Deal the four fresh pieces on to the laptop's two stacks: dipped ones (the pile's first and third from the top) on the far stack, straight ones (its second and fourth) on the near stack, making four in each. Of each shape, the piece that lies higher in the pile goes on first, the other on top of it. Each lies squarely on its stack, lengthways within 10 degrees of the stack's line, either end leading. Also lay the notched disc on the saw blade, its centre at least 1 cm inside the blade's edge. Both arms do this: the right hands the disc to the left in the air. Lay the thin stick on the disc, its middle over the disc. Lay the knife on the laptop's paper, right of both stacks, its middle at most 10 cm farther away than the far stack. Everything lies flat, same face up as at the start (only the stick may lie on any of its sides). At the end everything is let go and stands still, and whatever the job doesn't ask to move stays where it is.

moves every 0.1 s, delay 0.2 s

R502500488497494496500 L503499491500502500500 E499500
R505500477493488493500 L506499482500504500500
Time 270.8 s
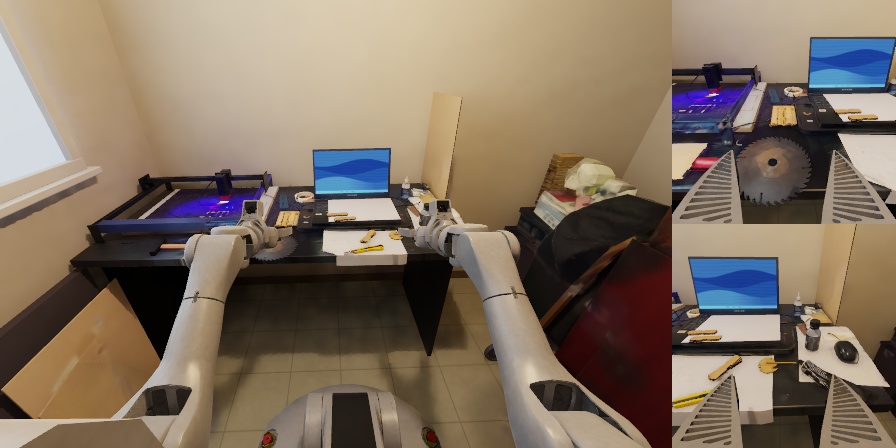C529 R569612435502544590600500497118e557590278 L449610438500544590600500500119e436590279 E500530

R509501471491487491500 L509502472499506500500
R510501471491487491500 L511503467499508500500
R509500471492486491500 L511503465499508500500
R511499472492486490500 L509504464499508501500
R511499472492486490500 L509504464499508501500
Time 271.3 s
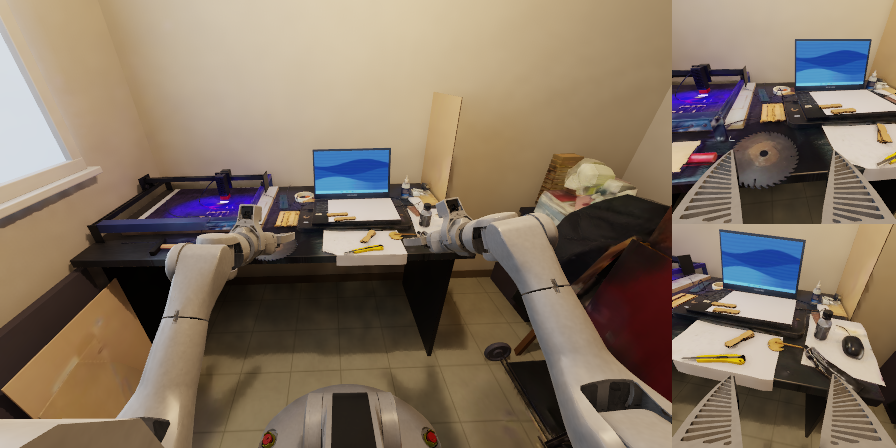C529 R570613422489557581597489521118e574589278 L454609425510544589599499489119e431592271 E500530

R512498472492487490500 L508504464499508501500
R512499472492487490500 L509503464499508500500
R512498472492486491500 L509503464499507500500
R513498473492486491500 L510503464499508501500
R512497474492487490500 L511503464499508501500
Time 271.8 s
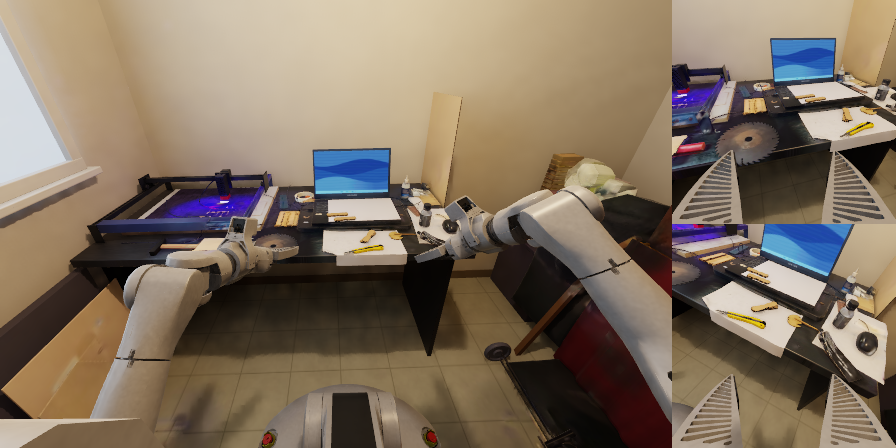C529 R573614406479571567586480548118e597580277 L459609408523544587597500475119e423593257 E500530

R511496474492487490500 L510503464499508500500
R512494474493486491500 L510503464498508500500
R512494474493486491500 L510502465499508501500
R511496474492486491500 L511502464499508501500
R511494475493487491500 L511501464499508500500
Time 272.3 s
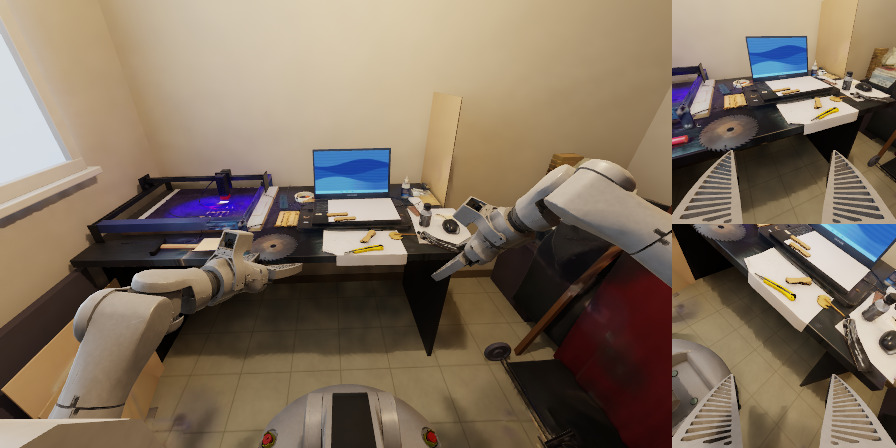C529 R577615391476584548567478571118e614565277 L464609390535546582592500461119e416591244 E500530

R513492477494487491500 L511501465500508500500
R512493476493486491500e517467501 L511501465500508500500
R512493477494486490500e514469502 L512502464499508500500
R511488480495487491500 L512501464499508501500
R510491479494486491500 L512501464499509501500
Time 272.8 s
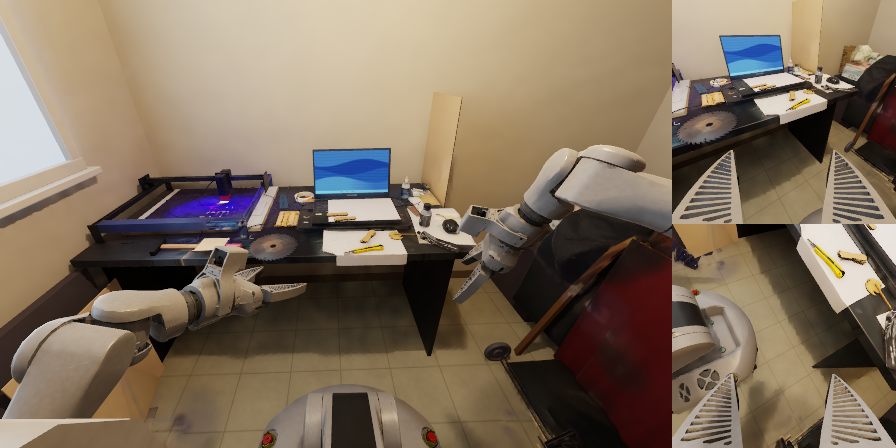C529 R580616375480594528543483589118e623551277 L469609373546546576586499449119e410587230 E500530

R508493477493486492500 L512501464500509500500
R508494477493486492500e508470504 L512501465500508500500
R506492490497492495500 L508502478499505500500
R505481500500493496500 L507501481499504500500
R504493487497491495500 L507499478500505500500
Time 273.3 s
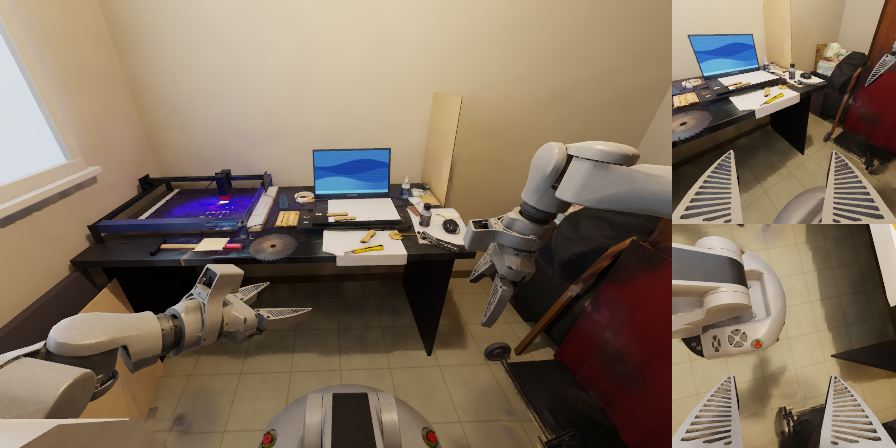C529 R584615362489599512521491597118e626541277 L474609357555547569578500438119e407581219 E500530

R503487492498491495500 L508499478500505500500
R502488499500495498500 L504500487500503500500
R500486503501496499500 L504500489500503500500
R501495494498496498500 L504500488
R500494495498496498500 L504499488500503500500
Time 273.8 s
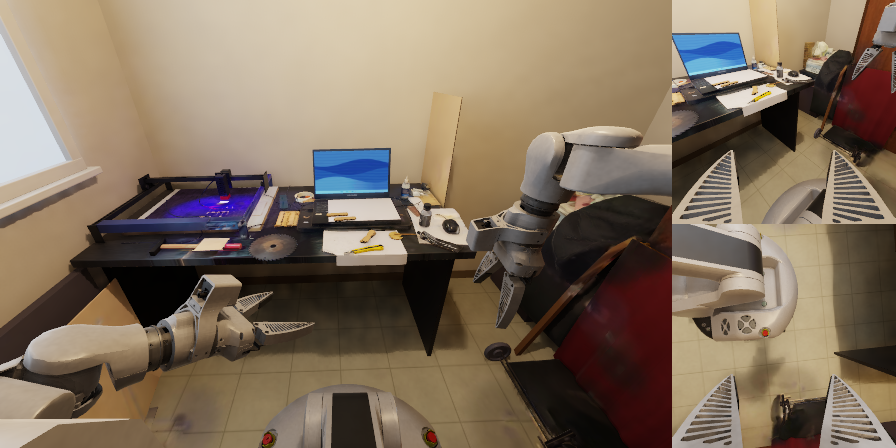C529 R586615356495600504509496600118e628531278 L476609349559547565574500433119e405578213 E500530

R499492499500496498500 L503499490
R500495498500497498500 L503500493
R500497497499497499500 L503499493500502500500
R500497497499497499500 L502499493
R500497497499497499500 L502499493500502500500
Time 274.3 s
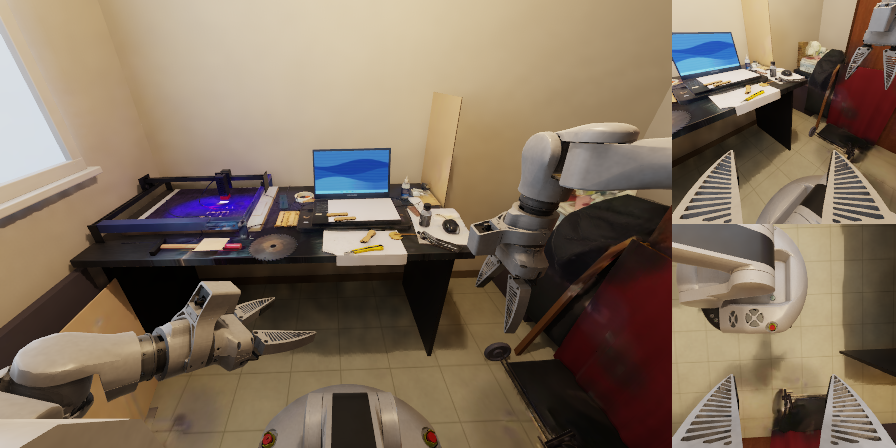C529 R587615352498600501503499600118e628527279 L478609345561547563572499431119e405576210 E500530

R499497497499497499500 L503499494
R498497499 L502499497
R498497500 L501499498
hold
R499500498
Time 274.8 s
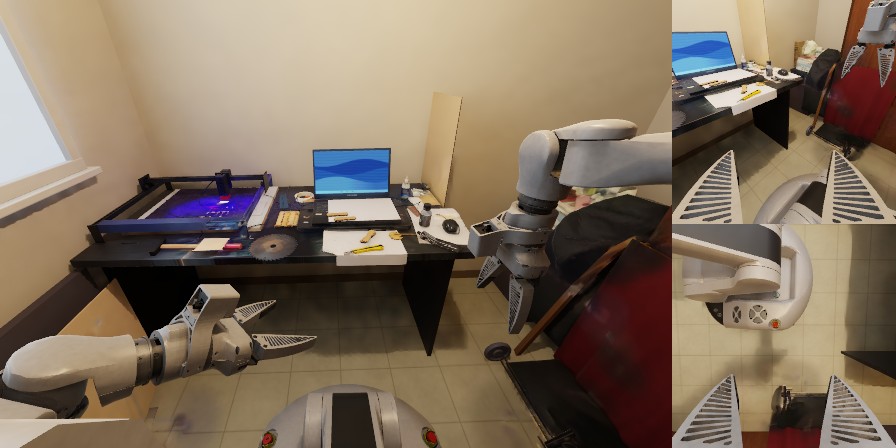C529 R587614352500600500500500600118e628524280 L478609343562548562571499429119e405575209 E500530

R499501498
R499501498
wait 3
B504502501
B509504501
B514505500
B517507500
B519508500
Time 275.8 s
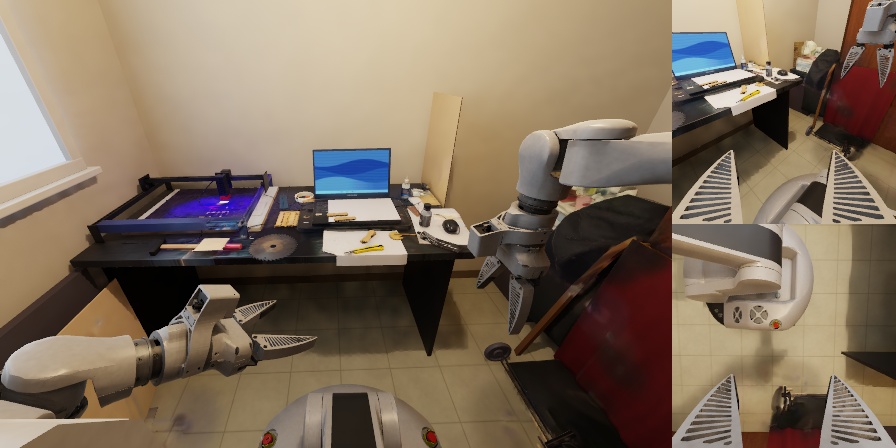C529 R587614352499600499499501600118e628524280 L478609344562547562571499429119e404575210 E500530

B520509500
B520509500
B520509500
B520509500
B520509500
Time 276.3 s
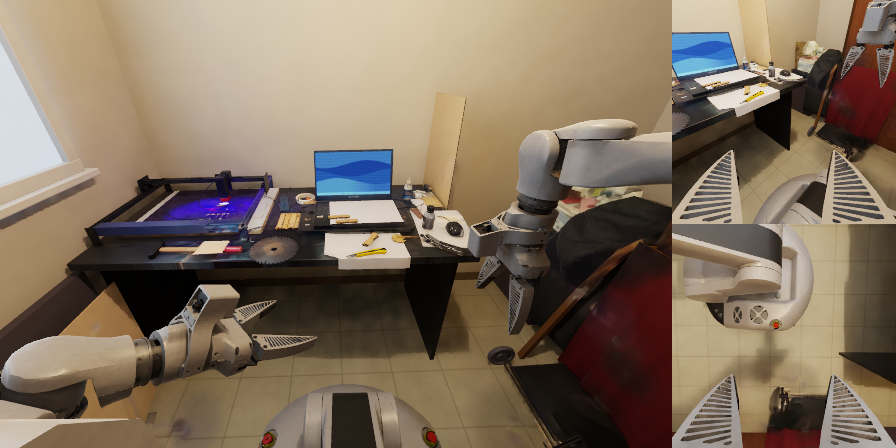C530 R588614353499600499498501600118e630525282 L479609343561547563572499431119e408575207 E500530

B521509500
B521509500
B521509500
B520510500
B520510500
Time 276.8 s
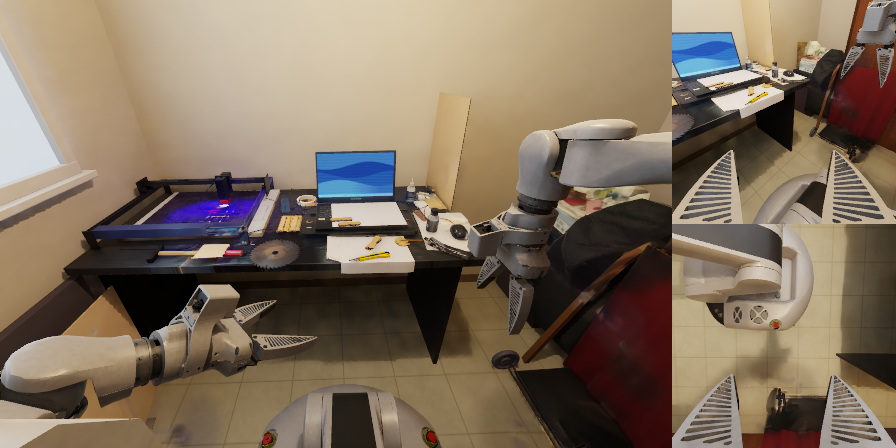C529 R580615361499600499498501600118e622526290 L472610352562547563572499430119e399576217 E500530

B520510500
B520509500
B520509500
B520509500
B520509500
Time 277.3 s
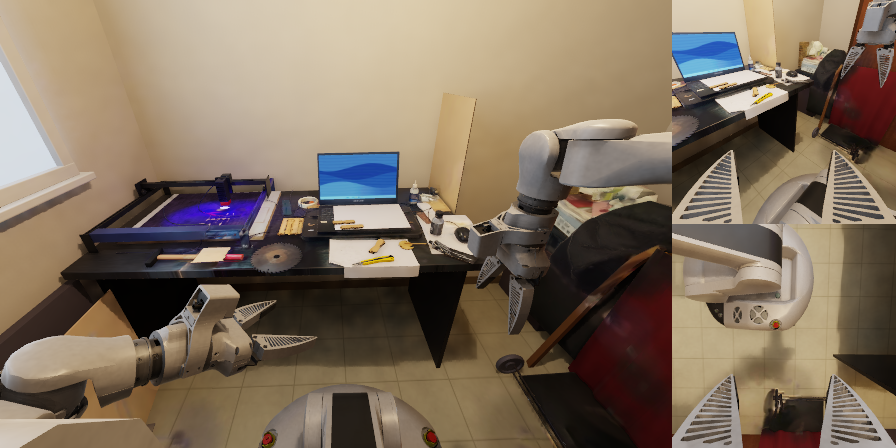C529 R586615357499600499498501600118e629525286 L478610347561547563572499431119e406576211 E500530

B521509500
B521509500
B521509500
B520509500
B520510500
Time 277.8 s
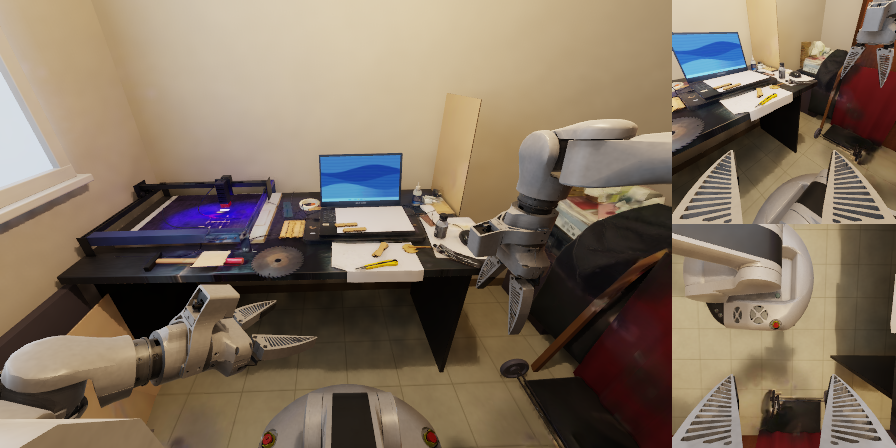C529 R584615358499600499497501600118e626525287 L475610347561547563572499431119e404576211 E500530

B520510500
B520510500
B520509500
B520509500
B520509500
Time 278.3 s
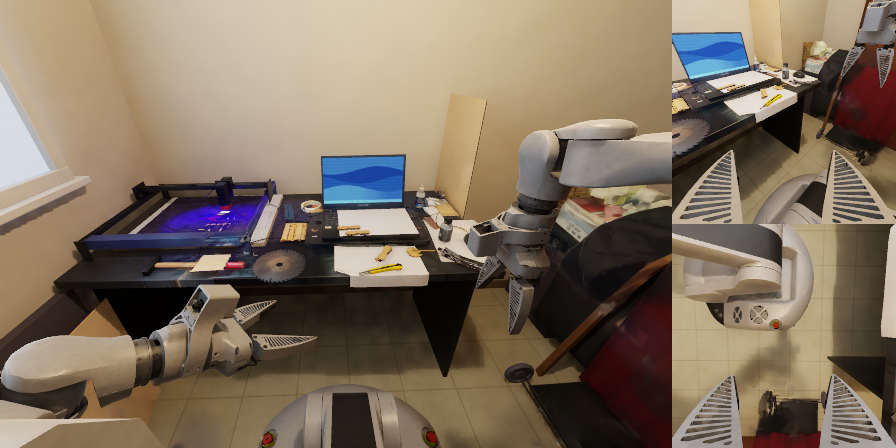C530 R587621360499600499497501600118e630531289 L478616349561547563572499431119e407582214 E500530

B521509500
B521509500
B521509500
B521509500
B520509500
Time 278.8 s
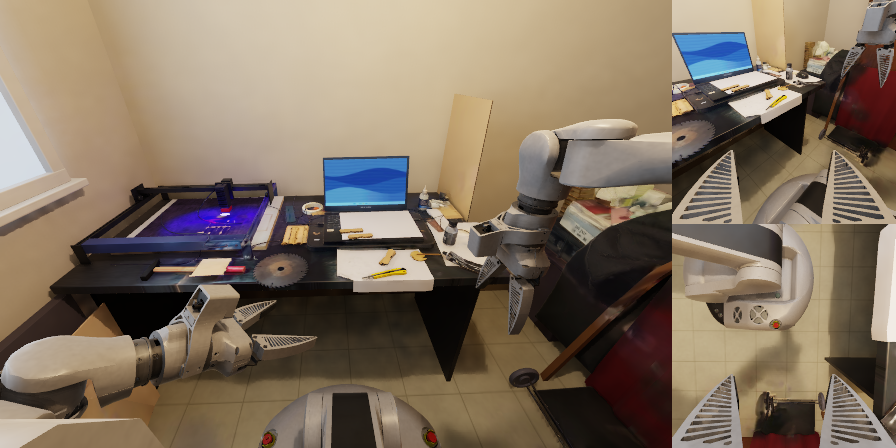C529 R587618358499600499497501600118e629529287 L478613348561547563572499431119e407580213 E500530

B520510500
B520510500
B520510500
B520509500
B520509500
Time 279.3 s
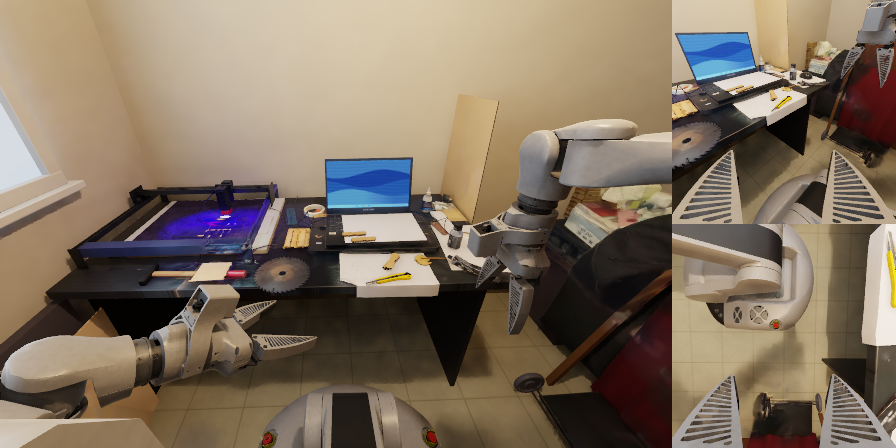C529 R590618355499600499497501600118e632529284 L481613344561547563572499431119e410580209 E500530

B520509500
B520509500
B520509500
B521509500
B521509500
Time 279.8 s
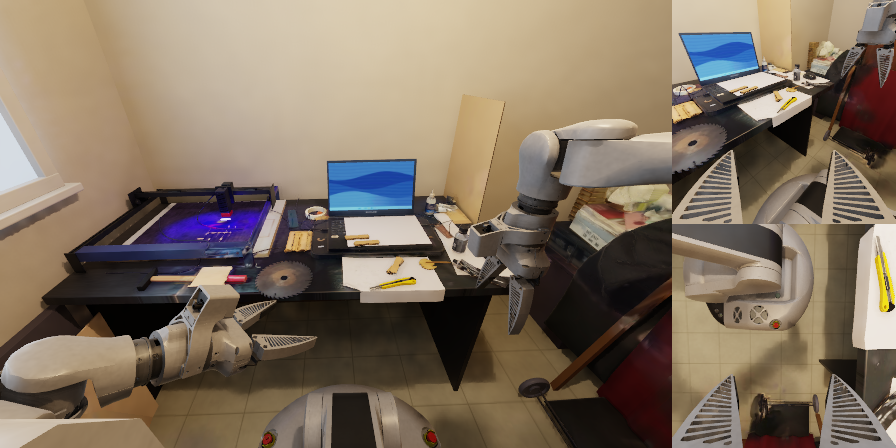C530 R586617356499600499498501600118e628527285 L477612346562547563572499430119e405578211 E500530

B521509500
B520510500
B520510500
B520510500
B520509500
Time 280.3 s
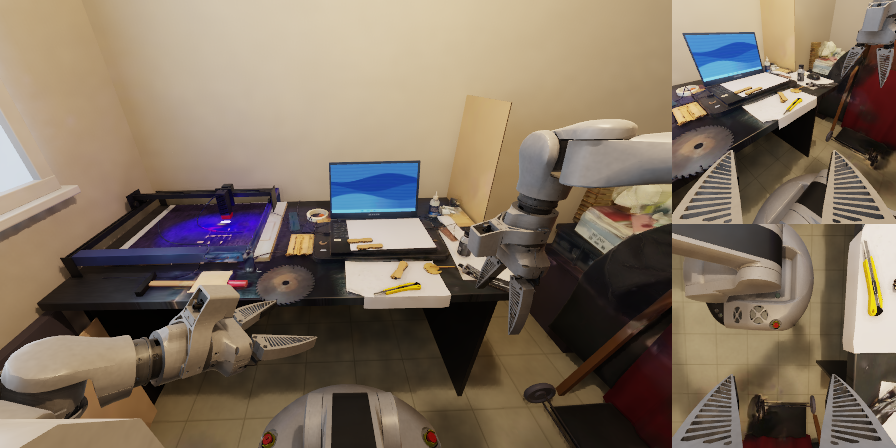C530 R584618357499600499499501600118e626528286 L476612348562547563571499430119e403579213 E500530

B520509500
B520509500
B520509500
B521509500
B521509500
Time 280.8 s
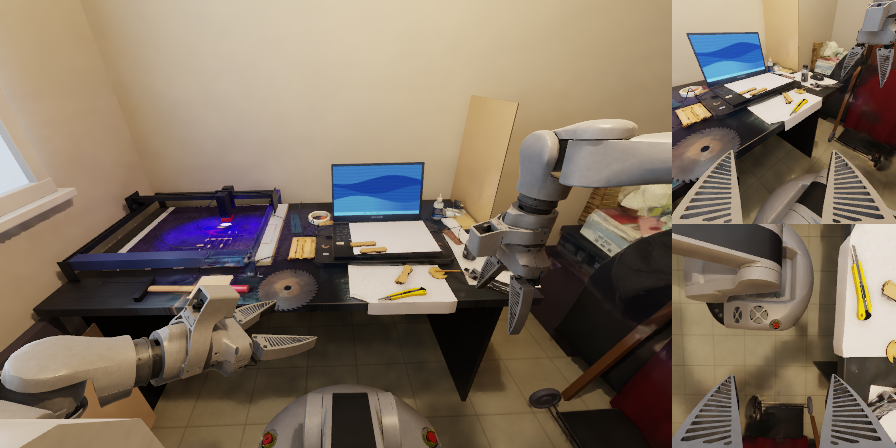C530 R581614359499600499497501600118e624525288 L473609348561547564572499431119e402575212 E500530

B521509500
B520509500
B520510500
B520510500
B520510500
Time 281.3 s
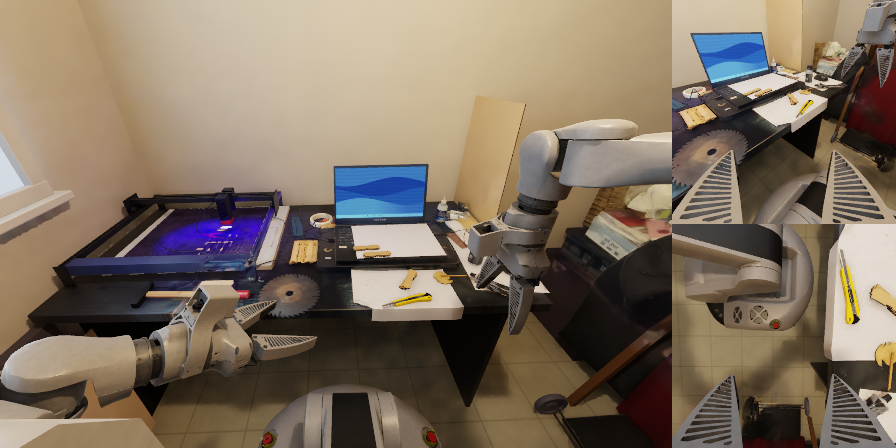C530 R588616354499600499497501600118e631527283 L479611343561547564573499431119e409577207 E500530

B520509500
B520509500
B520509500
B521509500
B521509500
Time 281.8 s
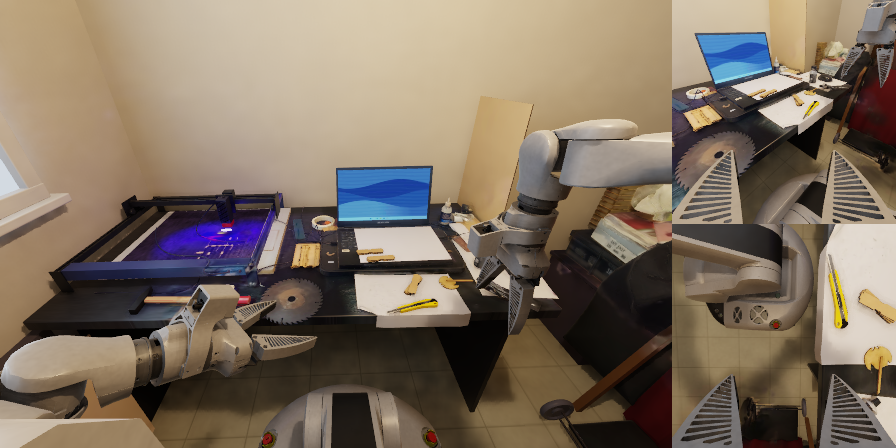C529 R588616359499600499497501600118e631526288 L480611348561547564572499431119e409577212 E500530

B521509500
B521509500
B520509500
B520510500
B520510500
